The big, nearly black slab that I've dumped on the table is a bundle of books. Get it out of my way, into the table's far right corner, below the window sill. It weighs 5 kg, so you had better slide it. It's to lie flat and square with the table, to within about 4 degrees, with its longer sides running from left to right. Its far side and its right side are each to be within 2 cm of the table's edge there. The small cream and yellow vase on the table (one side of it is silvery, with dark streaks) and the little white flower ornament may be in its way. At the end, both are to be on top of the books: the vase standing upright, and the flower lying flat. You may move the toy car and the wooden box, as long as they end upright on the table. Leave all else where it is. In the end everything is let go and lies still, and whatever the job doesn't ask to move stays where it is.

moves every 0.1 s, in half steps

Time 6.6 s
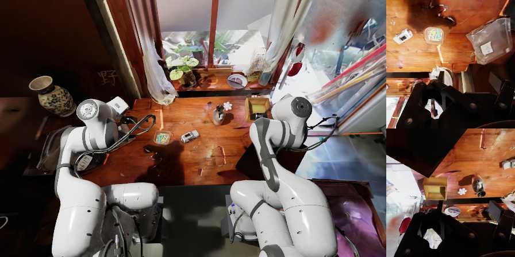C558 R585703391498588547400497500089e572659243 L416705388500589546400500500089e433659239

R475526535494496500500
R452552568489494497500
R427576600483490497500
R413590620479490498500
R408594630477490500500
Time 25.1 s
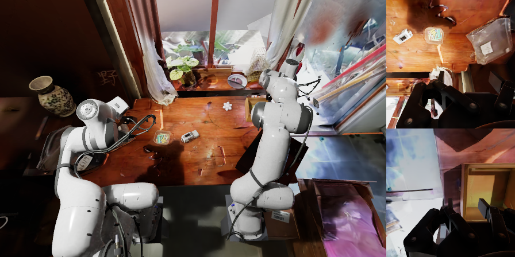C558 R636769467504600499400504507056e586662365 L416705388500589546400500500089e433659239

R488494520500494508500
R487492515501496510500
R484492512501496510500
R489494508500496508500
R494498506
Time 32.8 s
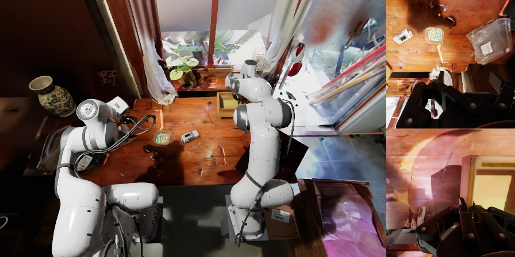C558 R578777475501600498400501499011e568663367 L416705388500589546400500500089e433659239

R332492490504496501490
R332492492504494501490
R335492495504494501490
R336492500504494501490
R360506504
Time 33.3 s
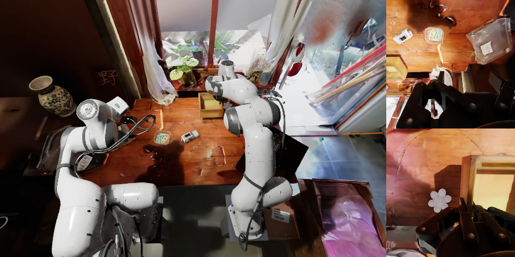C558 R546776474501600499400501495011e558664366 L416705388500589546400500500089e433659239

R382522508
R423542510
R455554510
R479554512
R490546513
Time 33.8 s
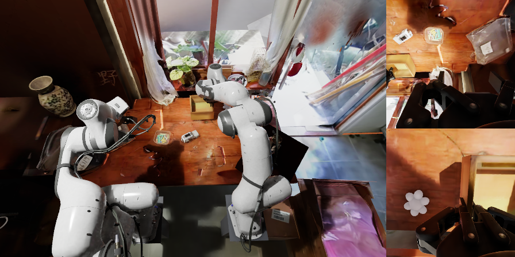C558 R533784474501600498400501495011e553668368 L416705388500589546400500500089e433659239

R493534513
R491524511
R491520511
R491518508
R491514508
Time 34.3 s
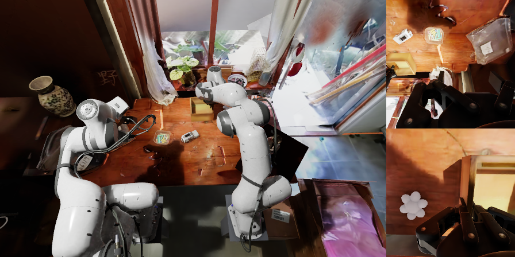C558 R533788474502600498400502495011e552671370 L416705388500589546400500500089e433659239

R491508508
R493506507
R491504505
R491504505
R491504505
R493504504
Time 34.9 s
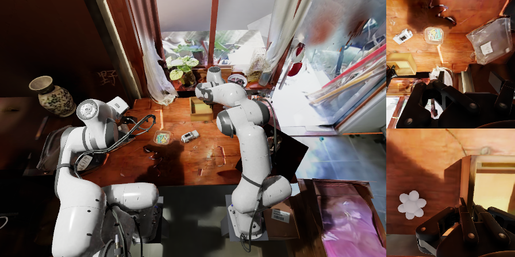C558 R532789475501600499400501495011e552671370 L416705388500589546400500500089e433659239

R496502501
hold
hold
hold
hold
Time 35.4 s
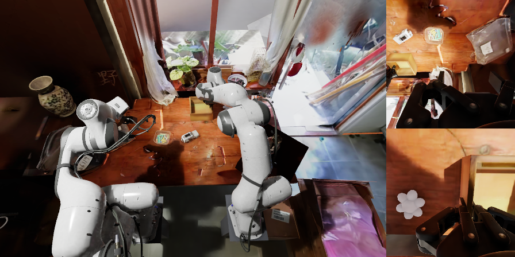C558 R532789476500600500400500495011e553671370 L416705388500589546400500500089e433659239

hold
R500500497500498500539
R500500497500498500539
R501500496500498500537
R503500494497498500528
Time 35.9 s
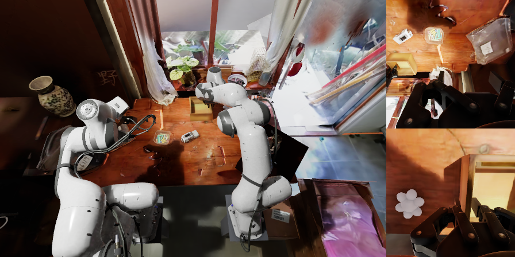C558 R532789476500600501400500495030e553671370 L416705388500589546400500500089e433659239

R503500494497498500519
R503500494497498500510
R503500494
R503500494
R501500496
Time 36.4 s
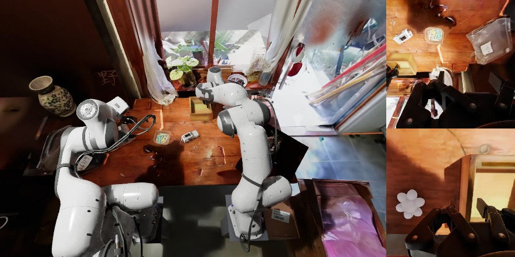C558 R532789476500600500400500495050e553671370 L416705388500589546400500500089e433659239

R501500496
hold
hold
hold
hold
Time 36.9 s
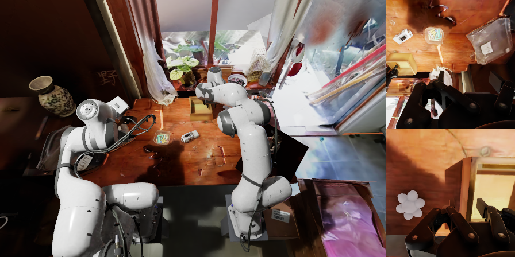C558 R532789475500600499400500494050e553671370 L416705388500589546400500500089e433659239

R499460501
R499424501
R522408509500508500507
R548408515501514499507
R583446526501522499516
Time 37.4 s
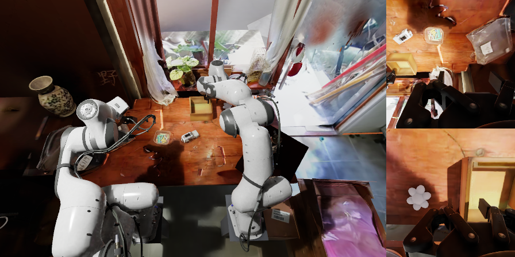C558 R535776476500600499400499496058e555667368 L416705388500589546400500500089e433659239

R608486532501530499511
R611516535500532497517
R604530536500534500509
R583530537500530500514
R566530537501528501506
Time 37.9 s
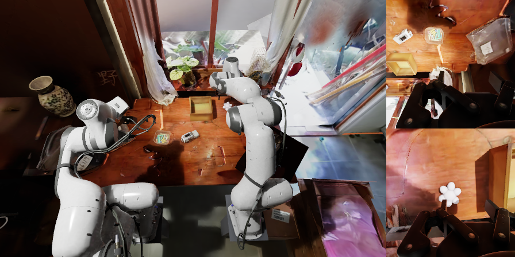C558 R557776480501600499401501511081e562667369 L416705388500589546400500500089e433659239

R554528536501526501511
R550526538501526501506
R532520533500522503505
R514518526500516503500
R498514521501512501500
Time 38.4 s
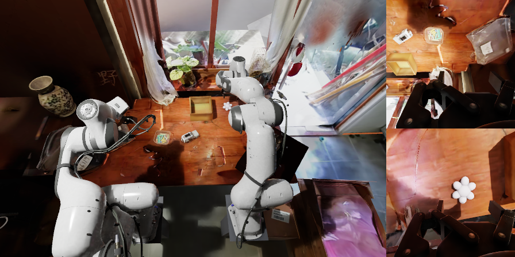C558 R566777483501600499402501520089e565670372 L416705388500589546400500500089e433659239

R490514518501508501500
R488512517501508501500
R488512517501508501500
R491512514501506501500
R496510510
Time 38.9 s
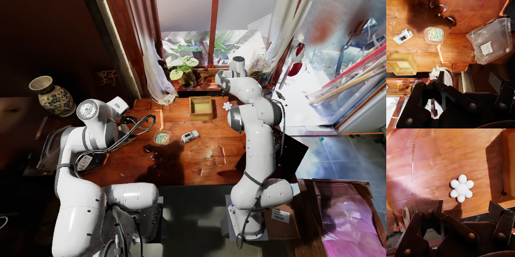C558 R565779485500600499403500523089e564672373 L416705388500589546400500500089e433659239

R499506504
hold
R503496500
R503496500
R501496499
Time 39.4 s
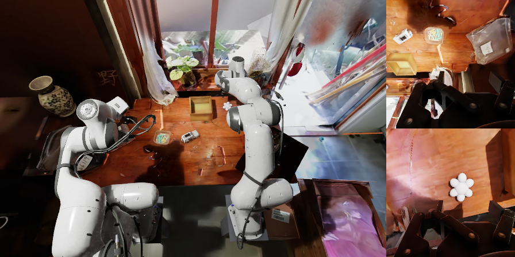C558 R565779486500600500403500524089e564673373 L416705388500589546400500500089e433659239

R500498497
R499498496
R499498496
R499498496
R499498496
R499498496
R499528493
R496558490
R495578489
R494592494
R493594498
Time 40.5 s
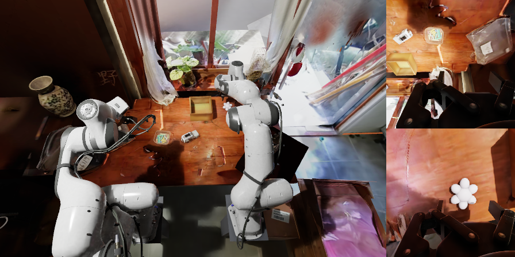C558 R565789484500600498403501524089e563676375 L416705388500589546400500500089e433659239

R493580501
R493566504
R494548506
R496536507
R494528508
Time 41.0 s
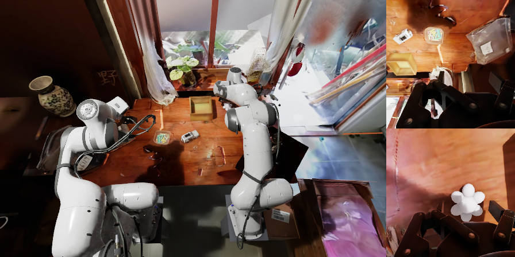C558 R565799483501600498403501524089e563681377 L416705388500589546400500500089e433659239

R494526508
R494524508
R496524510
R496520510
R496516510
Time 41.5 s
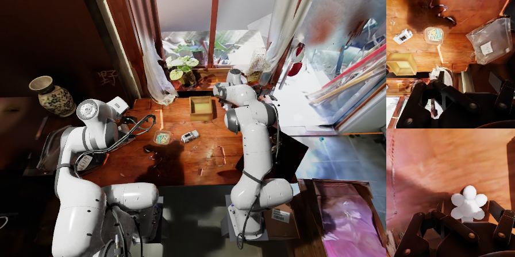C558 R565801483501600498403501524089e563682378 L416705388500589546400500500089e433659239

R494512511504500501460
R494510511504500501460
R494510511504500501460
R494510511504500501460
R496510510504500501460
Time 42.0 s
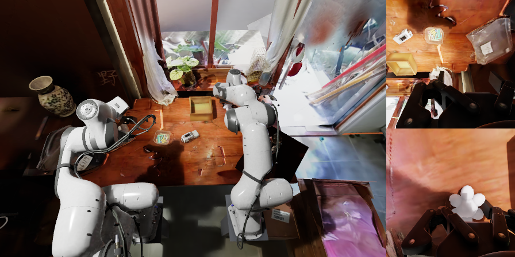C558 R564802483501600499403501524064e563682378 L416705388500589546400500500089e433659239

R498510507501500501460
R499510504501500501460
R499510504501500501460
R500510503
R500510503
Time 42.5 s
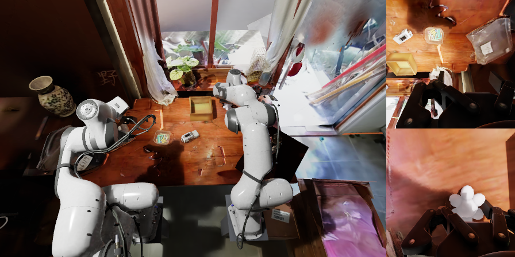C558 R564802484500600499403500524064e563682378 L416705388500589546400500500089e433659239

R500510503
R500510503
R501474499
R504440496
R506406492
R509374486
R510388479
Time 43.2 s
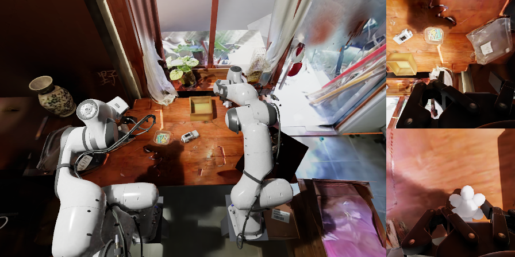C558 R563794487499600502403499524064e563679377 L416705388500589546400500500089e433659239

R512416469493500498490
R513450465493498498490
R512472463492498497490
R512480463493498496490
R512478466493498496490
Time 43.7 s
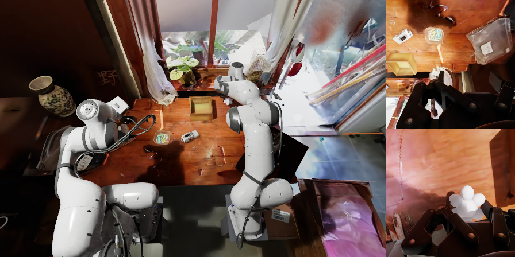C558 R564788486499600502403498525064e564676375 L416705388500589546400500500089e433659239

R510476473494498497490
R510478479
R509484489
R506494494
R504502499
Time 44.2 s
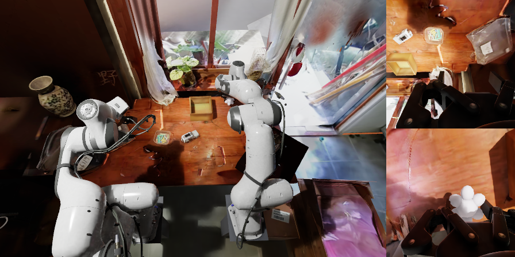C558 R565784482499600499403500524064e564672373 L416705388500589546400500500089e433659239

R501506501
R500506506
R498504507
R498504507
R498504507
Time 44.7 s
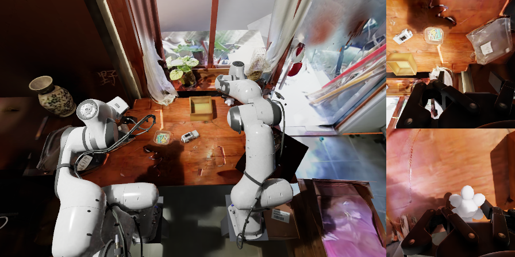C558 R565785482500600499403500524064e564671372 L416705388500589546400500500089e433659239

R500504508
R500504508
R500504508
R500504508
R546482487501480499490 L537516492496506499495
R593460466503460500490 L572530486493510498495
R634442443501446501490 L607546478489516497489
R656426420500440503490 L626552473487518496494
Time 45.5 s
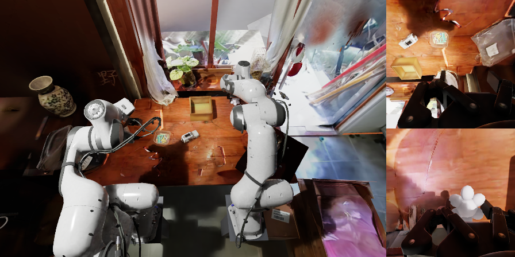C558 R578782480502600499400502504064e568668371 L425708387502590543400500505080e431659239

R658424401500438503490 L631554469487518493489
R645430391500434506490 L629554467487516493495
R631448379500432506490 L628554466487516493490
R621464375500430506490 L627554464486516494495
R619478369501428504490 L627554467486516494490
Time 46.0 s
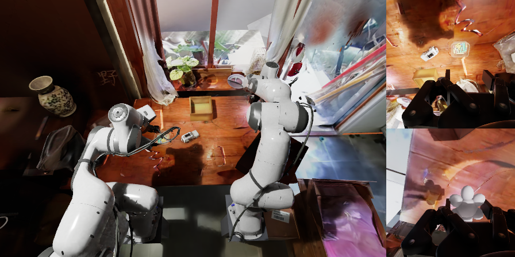C558 R611773463501600498407501463064e581656360 L448718382510593535402504517067e424658240

R616486369501428504490 L626556470486516494494
R609488362503426503490 L625558474486516494490
R603486356503426503490 L626558478486516494495
R588486346503440503490 L628560483487516496491
R575484336503456503490 L629560484486516497495
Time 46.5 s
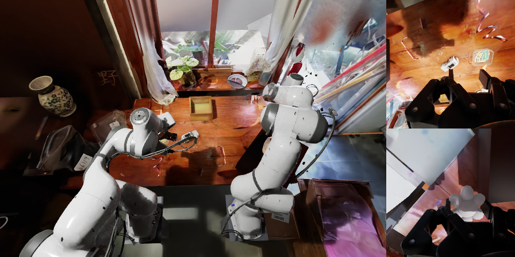C558 R637773440500600498431499428064e589648348 L470727376516595527404508528054e418653247

R554482326504474501490 L629562484486516497489
R539482318504486501490 L632560484485516495494
R523480314504492499490 L633556486485514495490
R514480312504496499490 L635554487485514495495
R505486332 L636554489485514495490
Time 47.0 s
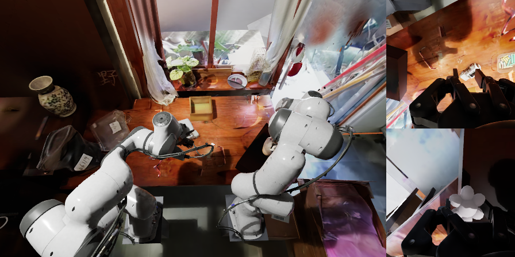C558 R648773409500600497437498423064e590640333 L491737371520596517408512538040e419643261

R499490354 L637556487483516494495
R492504394 L639558486483516494491
R489516425 L639558486483516494495
R487522454 L639558486485516495490
R489524472 L640558487485516495494
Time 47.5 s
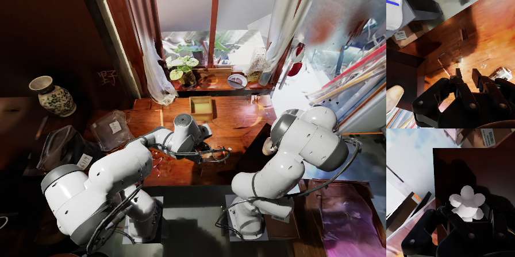C558 R649776392500600498437498422064e588637325 L513746366524597507413518547027e427635280

R492520483 L629554490486514494491
R496518490 L619550491486514494500
R499518493 L608546494489512494494
R500518494 L602542493489512494500
R499512496 L576530499492510494500
